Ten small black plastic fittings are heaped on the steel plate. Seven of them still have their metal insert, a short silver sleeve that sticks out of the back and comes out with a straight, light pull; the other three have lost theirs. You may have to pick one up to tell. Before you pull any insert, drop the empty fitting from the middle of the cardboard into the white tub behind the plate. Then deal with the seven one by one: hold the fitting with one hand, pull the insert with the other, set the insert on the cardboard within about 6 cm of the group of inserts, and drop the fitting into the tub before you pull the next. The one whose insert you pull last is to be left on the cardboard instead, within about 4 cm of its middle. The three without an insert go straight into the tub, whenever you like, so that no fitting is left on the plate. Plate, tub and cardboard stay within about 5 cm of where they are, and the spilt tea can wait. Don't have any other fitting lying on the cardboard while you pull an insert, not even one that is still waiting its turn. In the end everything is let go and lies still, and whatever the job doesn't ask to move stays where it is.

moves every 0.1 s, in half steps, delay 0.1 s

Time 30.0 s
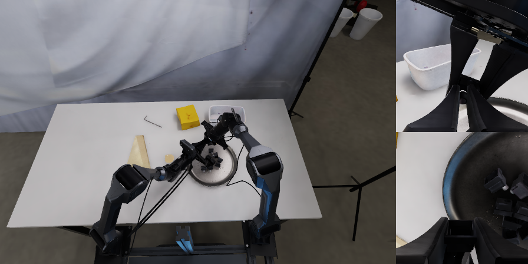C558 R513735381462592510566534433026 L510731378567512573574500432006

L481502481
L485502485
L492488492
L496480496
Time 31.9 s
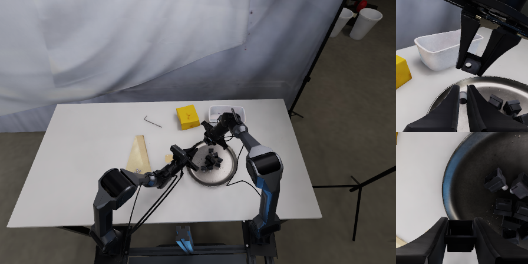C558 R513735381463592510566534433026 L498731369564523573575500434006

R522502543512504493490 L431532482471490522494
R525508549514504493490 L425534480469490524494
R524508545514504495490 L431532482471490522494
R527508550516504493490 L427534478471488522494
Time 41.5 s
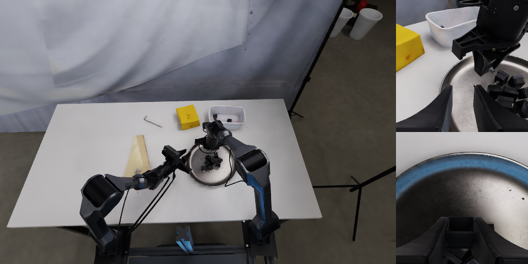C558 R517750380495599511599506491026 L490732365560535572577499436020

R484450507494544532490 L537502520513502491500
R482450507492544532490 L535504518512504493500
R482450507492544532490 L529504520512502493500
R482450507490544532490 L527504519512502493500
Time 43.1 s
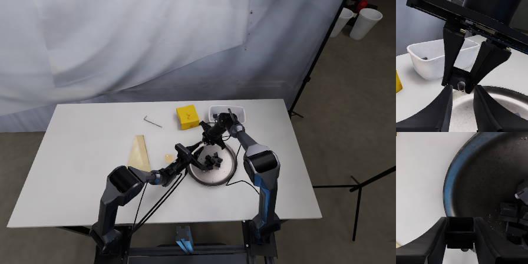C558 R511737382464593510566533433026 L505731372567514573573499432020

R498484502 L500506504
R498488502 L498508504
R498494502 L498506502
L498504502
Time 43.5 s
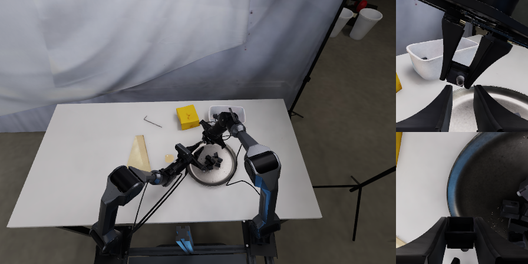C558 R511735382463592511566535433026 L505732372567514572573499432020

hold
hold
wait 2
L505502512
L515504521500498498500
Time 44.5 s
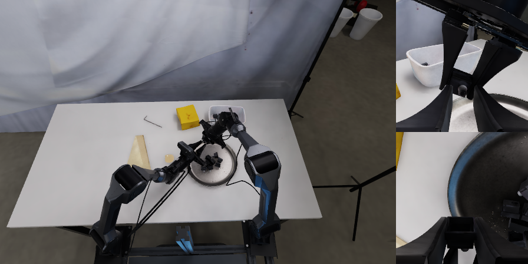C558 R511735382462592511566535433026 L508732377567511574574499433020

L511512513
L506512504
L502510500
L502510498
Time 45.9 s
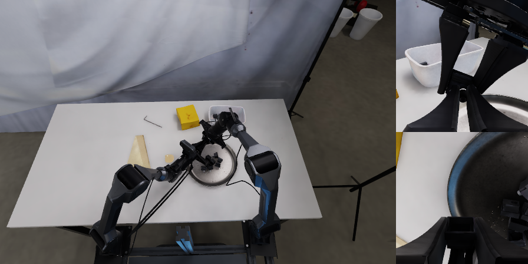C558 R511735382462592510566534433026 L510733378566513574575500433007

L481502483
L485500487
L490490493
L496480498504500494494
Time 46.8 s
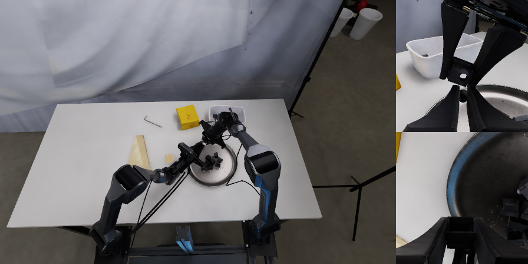C558 R511735382462592510566534433026 L508734376566515574575500433007

L500494500
hold
hold
hold
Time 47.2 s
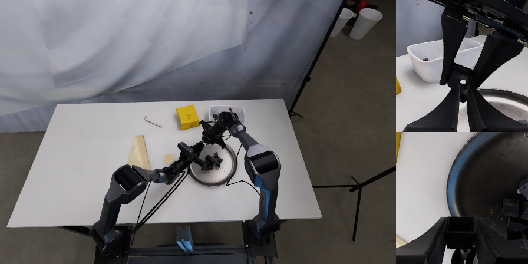C558 R511735382462592510566534433026 L508733376566514574575500433007

L473504485494498506494
L448506469489496509494
L438508465485496513494
R517500515506500496490 L427518476477492519494
R532500530512498493490 L419524484471488524494
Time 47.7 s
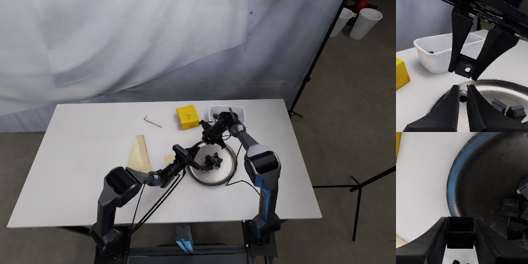C558 R511735382462592510566534433026 L500732371564520574576500435007

R532500532512498493490 L434526490473490521494
R536500538515496491490 L433528488471490522494
R540502542517494489490 L425530488469488522494
R534504538515494489490 L433528488473490521494
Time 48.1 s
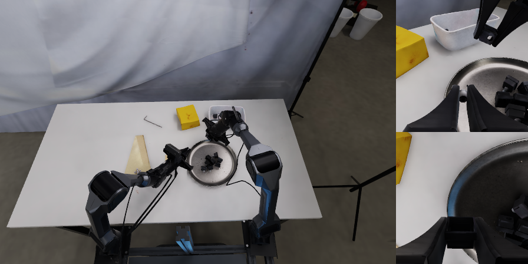C558 R516734387466593516568536436026 L489734369557536574579500439007

R542508542515494487490 L427530486471488520494
R549508549517494485490 L423532484467486520494
R544508544515494487490 L431528486471486518494
R549508551517492485490 L429530486469486518494
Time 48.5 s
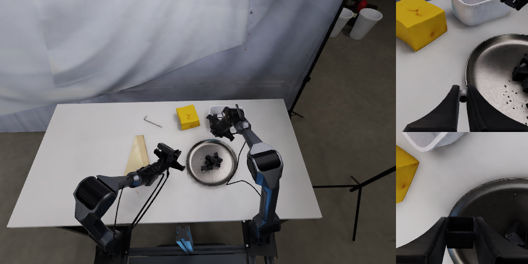C558 R523734394472593524572537442026 L478737367548551571583500445007

R555508555519490483490 L425530484469486518494
R553508553519492483490 L429528484469486516494
R557508557519492481490 L431526482469486516494
R559506561519490479490 L431526482469484516494
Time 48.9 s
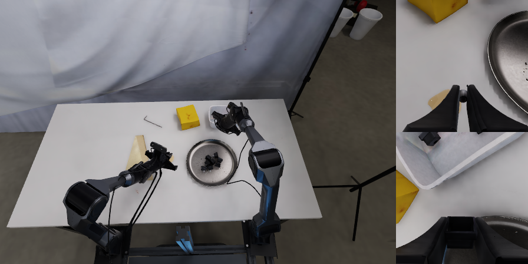C558 R532735402478592532578536448026 L467739365538565566587499451007

R563506565521488477490 L429522486469484516494
R566506568521488477490 L431518488469482514494
R564508568519488477490 L430516490469484512494
R563508565519488477490 L434514490469484510494
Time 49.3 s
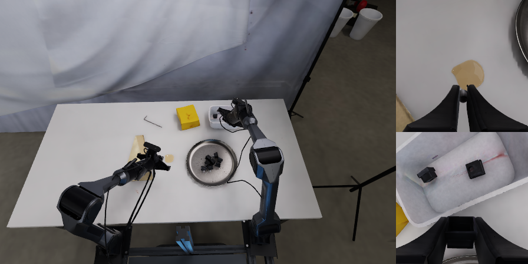C558 R542735412486590541584533457026 L456743362526577558591500459007

R552516571515490479490 L431516486467482510494
R542526576513490481490 L427516484463480512494
R527524560509494486490 L441512487469484510494
R513534555504496492490 L437514485467482510494
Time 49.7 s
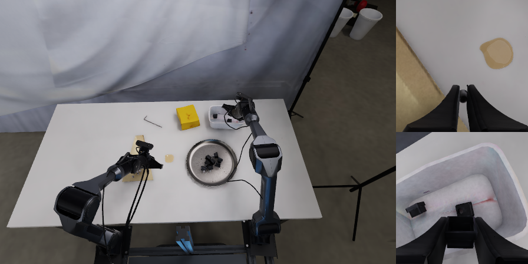C558 R550737424494587548589527464026 L445745361516587546595500468007

R501540560 L431518484463480510494
R498532544 L419522482455476510494
R499524516 L415528477451474509494
R500514498496498498514 L417530474449474509494
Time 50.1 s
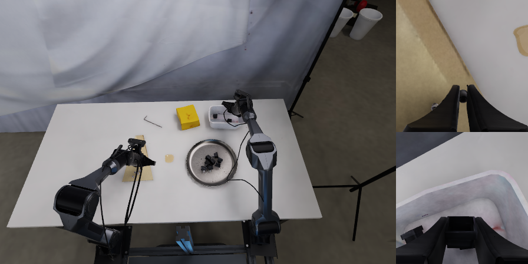C558 R551742433495586551590526465026 L434746359508594532598499479007

R500508496498498498513 L419530474448476507494
R498492472496494498511 L437538477458480506494
R495478446494492496500 L455544480466486504494
R492464429494488496500 L469550482474490503494
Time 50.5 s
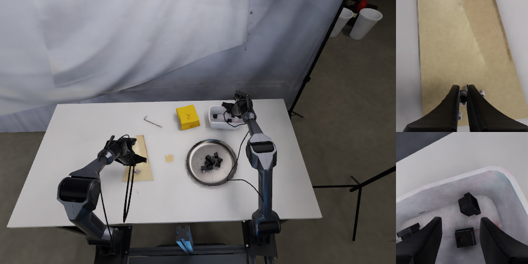C558 R551742430495587549591525466038 L422750357502599511600499492007

R472470426492478494500 L481550487482494501494
R454488427488466491500 L488548491488496501494
R457502448490472493500 L494536494492498502494
R447514441486466493494 L496526494494498502494
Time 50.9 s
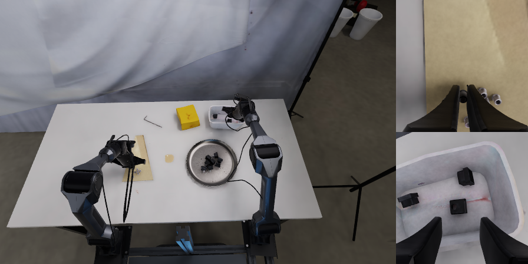C558 R549737420494589545595519475038 L420756356501600505600499495007

R445518433482462493494 L496518492494498500494
R457514446486470493500 L497514490494498500494
R451512441484466495500 L497512490492498500494
R447514433484462493500 L497512490492500502494
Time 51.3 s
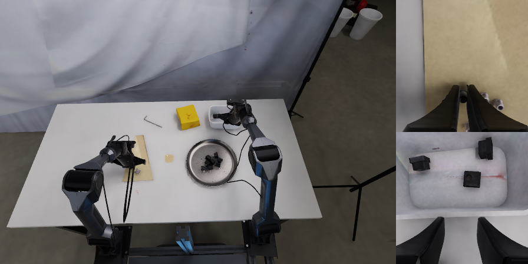C558 R543739412490592538599514491032 L419757356501600505600500495007

R440516421482454493500 L496510492494500502514
R434518416480450493500 L498506494496500500509
R434518416480450495500 L500476494498500500506
R436518416482450495500 L500450492500500500500
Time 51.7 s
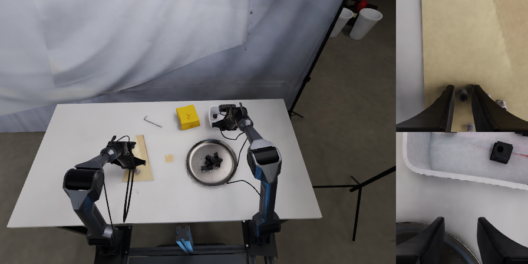C558 R535741402486595528599510514032 L419759356501600503600500495016

R440516419484452497500 L511432477514504501505
R444516423484454497500 L522420465530508500505
R457512442486466499500 L522440467528506499500
R459512444488468499500 L528450465532510498500
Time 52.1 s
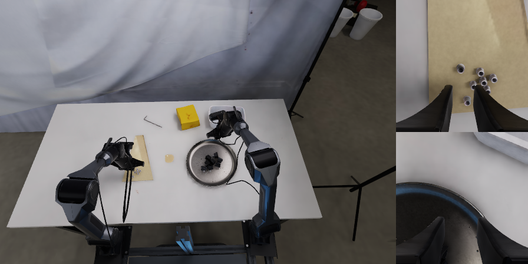C558 R527743391483597517592509538032 L420750351501600508600500494020

R459512442488466499500 L530448464540512496500
R459512438488464499500 L532442460546514494500
R459510440488466499500 L532444464546514494500
R468508454490476499500 L525458479536510496500
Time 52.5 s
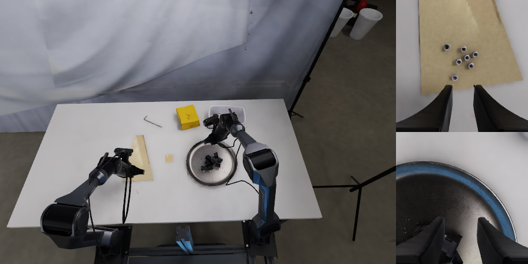C558 R522744384482598510584510553032 L424742343503596527599500488020

R472508458490480501500 L523464483532508494500
R476508461490480501500 L519466485530508494500
R478508463490482501500 L519468485528508494500
R478506463490482501500 L517472491524508495500
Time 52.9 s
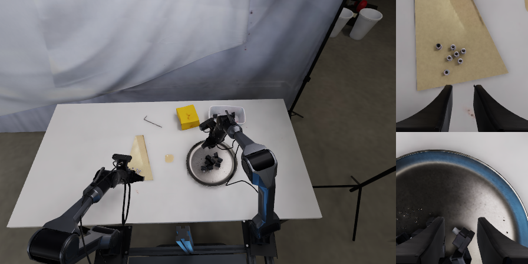C558 R519744380481598506578512562032 L426738339507591541599500484020

R478506463492484502500 L516474495520506495500
R480508465492486500500 L514478497518506497500
R484508469492490500500 L512482499514504497500
R484506471492490502500 L510486503512504497500
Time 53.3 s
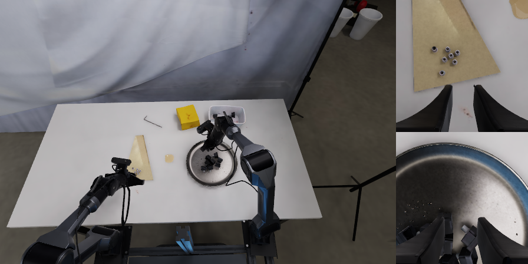C558 R516745377480598503573513567032 L428735337509587548598500481020

R484506471492488502500 L508488504508502498500
R482506467492486502500 L508488506508502498500
R484506471492490500500 L506488506508502498500
R487506475492494500500 L506488506506502498500
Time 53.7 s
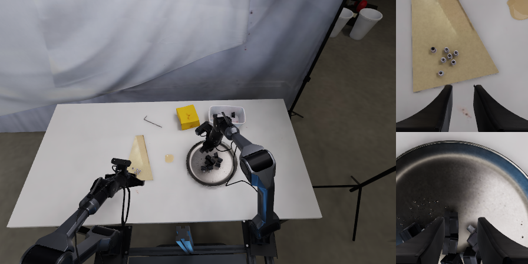C558 R515745376480598501569514571032 L428735336510586550598500481020

R493506480494496500500 L506492504
R495504484494498502500 L504494502
R495504484494498502500 L502496502
R493504484
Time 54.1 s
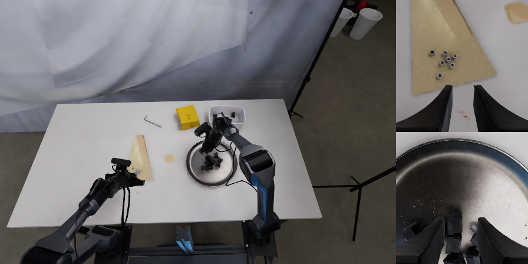C558 R514745375480598500568514572032 L429734337510585551598500481020

R495504486
R497504490
R498502494
hold
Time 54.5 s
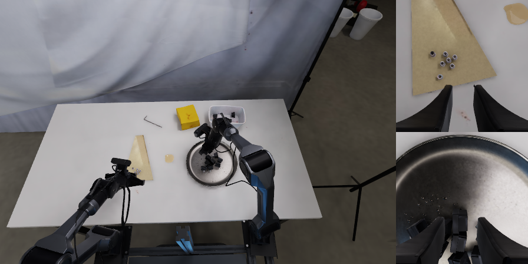C558 R514746373480598497568516572032 L429734337511585551598500481020

hold
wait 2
R496522500
R492544500
R488562501
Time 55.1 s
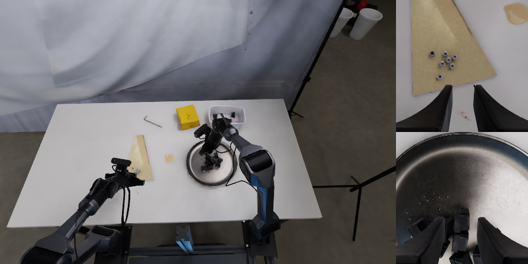C558 R514747372480598496567517572032 L429734337511585551598500480020

R486570505
R488556507
R489542509
R493524510
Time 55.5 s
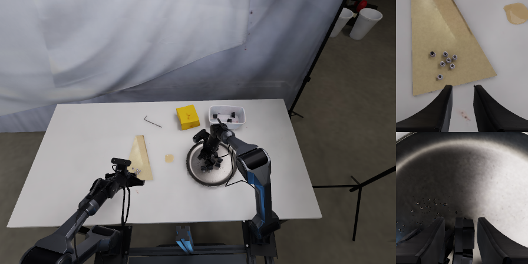C558 R512756371480598495567517572032 L429734337511585551598500480020

R497512510
R506508500
R514506493
R519506489
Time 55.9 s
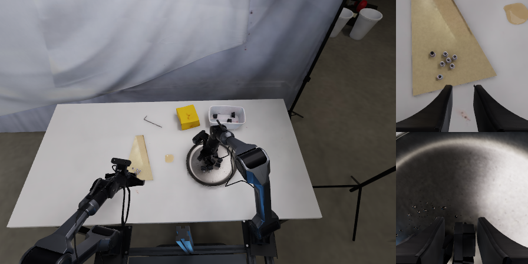C558 R512758370480598495567517572032 L429734337511585551598500480020

R521502489
R516502497
R512500505
R507500510
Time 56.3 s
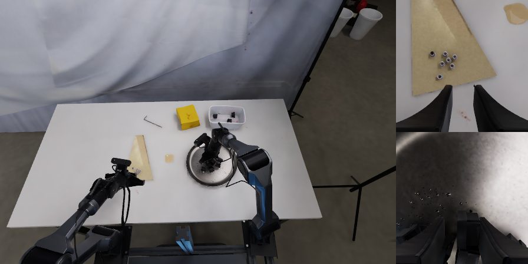C558 R514758367480598494566518573032 L429734337511585551598500480020

R507500510
R507500510
R507500510
R505500510
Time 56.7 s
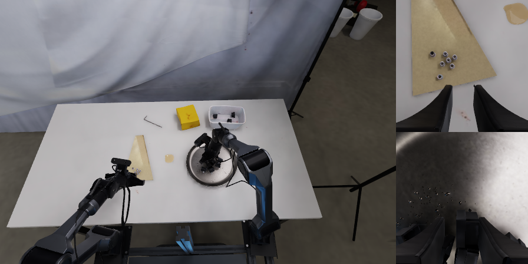C558 R514758367480598495567517573032 L429734337511585551598500480020

R504500506
R502500504502500500468
R500500504502500500468
R500500502500500500482
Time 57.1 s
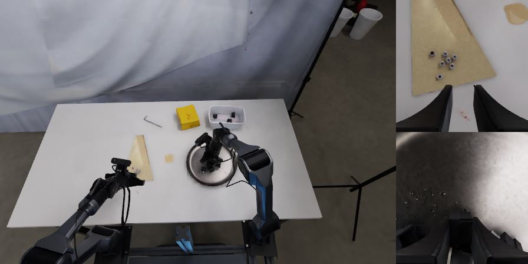C558 R515758368480598496567517572018 L429734337511585551598500480020

R500500500500500500483
R502472500500500500483
R504444500
R499414516
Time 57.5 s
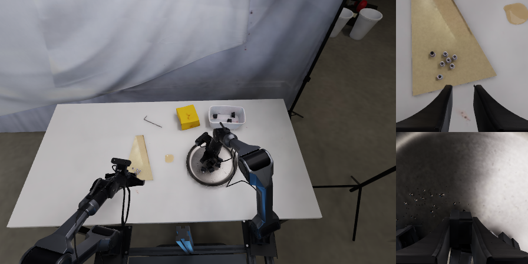C558 R515757368479598497567516572018 L429734337511585551598500480020

R495400528
R497428522
R502462508
R504488496
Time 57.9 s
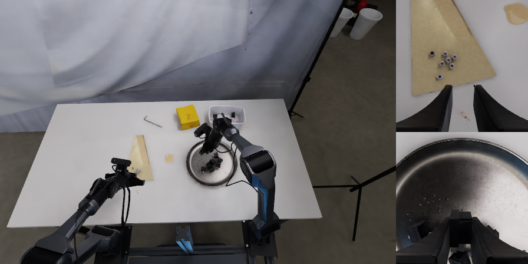C558 R513744373478598499566516573018 L429734337511585551598500480020

R504496496
R504498498
R504498498
R502498498
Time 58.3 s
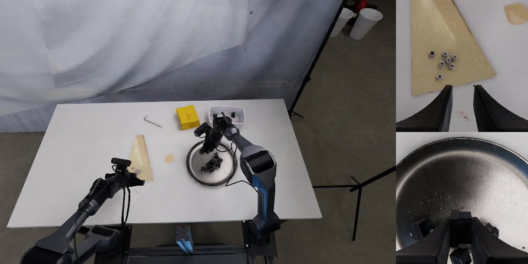C558 R514743373479598498567516573018 L429734337511585551598500480020

hold
hold
hold
hold
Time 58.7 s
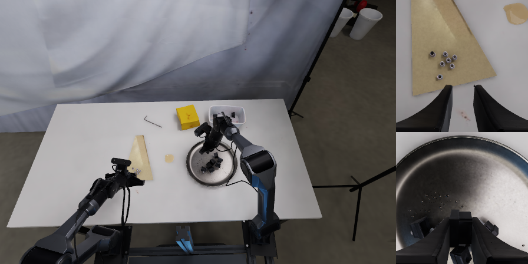C558 R514743373479598497567516572018 L429734337511585551598500480020

hold
R513498525506514500490
R527494550512528499490
R538490572518538499490
R544488584522542501490
R543488588522544503490
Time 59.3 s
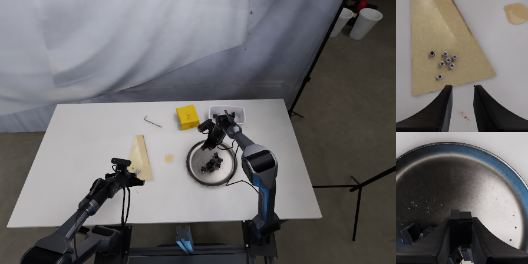C558 R518742379480598504577513563018 L429734337511585551598500480020

R541488588522544503490
R541490590524544503490
R543488590524542505490
R529492564518530505490
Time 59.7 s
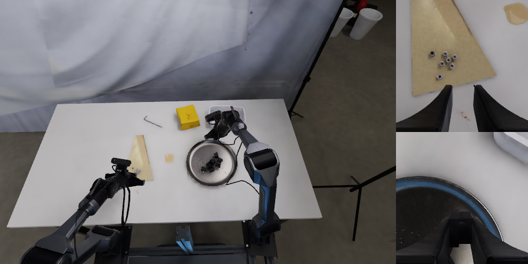C558 R525740392482597519590508544018 L429734337511585551598500480020

R531490564518528505490
R532490572520532505490
R527490562518526505490
R531490566520528505490
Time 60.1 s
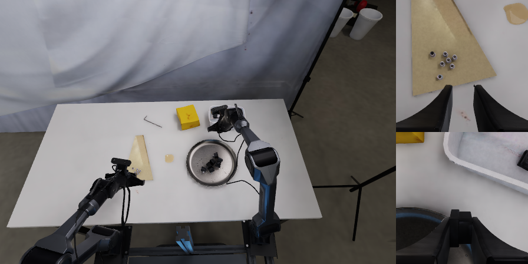C558 R530739401485594529596507529018 L429734337511585551598500480020

R534488572522530507490
R527490562518524507490
R532490568520526507490
R534488574522528509490
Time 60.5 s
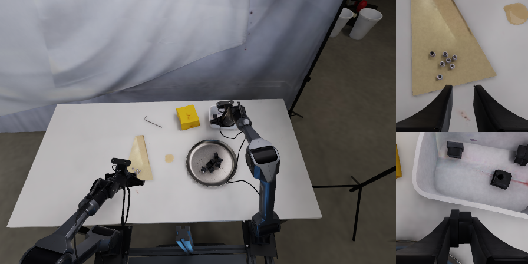C558 R535738410487591539599507515018 L429734337511585551598500480020

R529490566520524507490
R524500573518522507490
R518508581516518505490
R511510565512512505490
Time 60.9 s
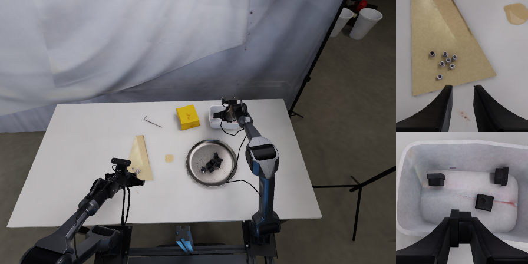C558 R540738421490587548599510502018 L429734337511585551598500480020

R503520560510506503490
R495526564508502502490
R493520550506502500490
R497512526
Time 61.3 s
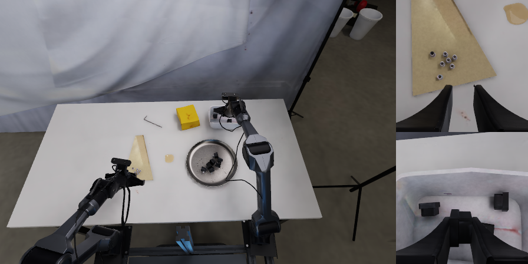C558 R540742431491585552599512498018 L429734337511585551598500480020

R500504506502500500525
R500498504502500500525
R500474466500500502519
R500452430498502504500
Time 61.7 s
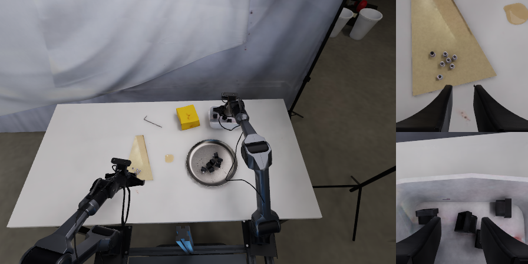C558 R540744432491586551599511498040 L429734337511585551598500480020

R487458413492506506500
R470470418489510509500
R458492422485514511500
R452508415481512511500
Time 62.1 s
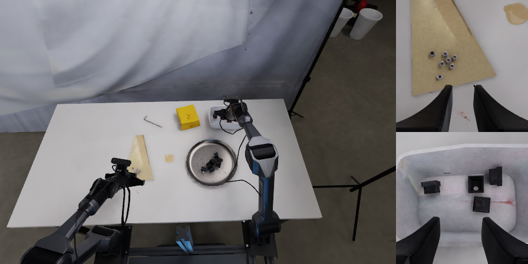C558 R540738419491588547599514492041 L429734337511585551598500480020

R453512411479512509500
R457512414479512509500
R457510414479514509500
R457510414480514507500
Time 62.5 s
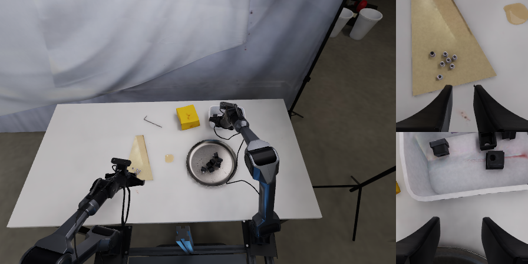C558 R533739406490592537597517483041 L429734337511585551598500480020

R457512414480514507500
R457512412480512505500
R457512410480512503500
R459512412480512503500
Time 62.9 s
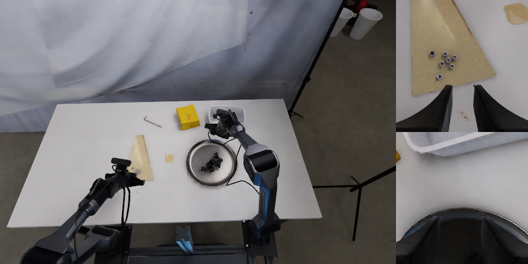C558 R527741393490595528595517473041 L429734337511585551598500480020

R459512412480510503500
R461512412480510501500
R466510426484508501500
R466510426484508499500
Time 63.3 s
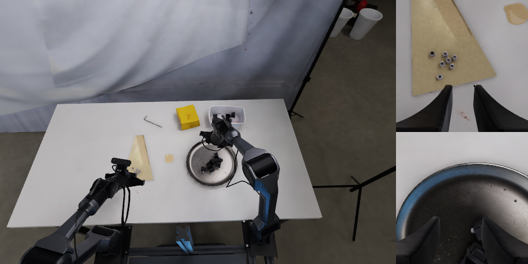C558 R521742380492598519593515466041 L429734337511585551598500480020

R464512422484508499500
R464512418482508497500
R464512418484508497500
R470510426484506497500
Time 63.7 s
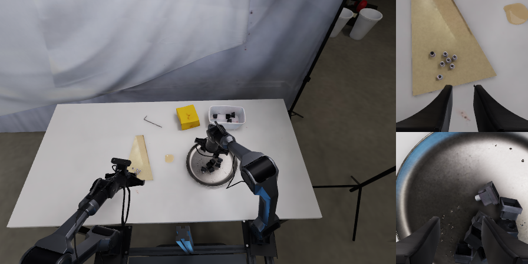C558 R515744369493599513592511461041 L429734337511585551598500480020

R472510432486506497500
R475508439488504497500
R477508441490504495500
R481508445490502495500
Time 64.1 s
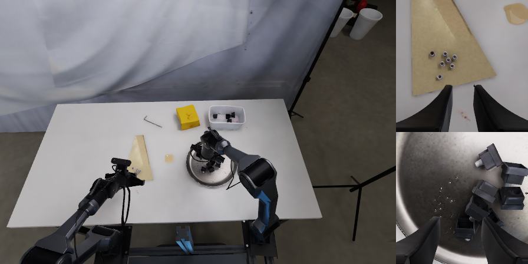C558 R511745360495600507591507458041 L429734337511585551598500480020

R485508451490502495500
R490506463492502498500
R492504468494502498500
R492504470
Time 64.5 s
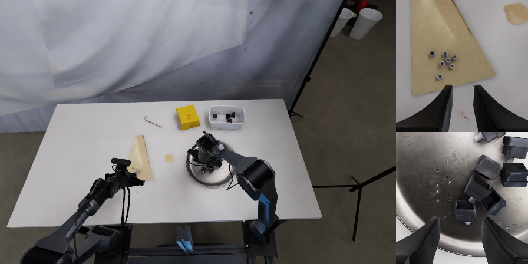C558 R508746355497600504590504457041 L429734337511585551598500480020

R492504470494500498500
R495504476
R495504476
R495506474
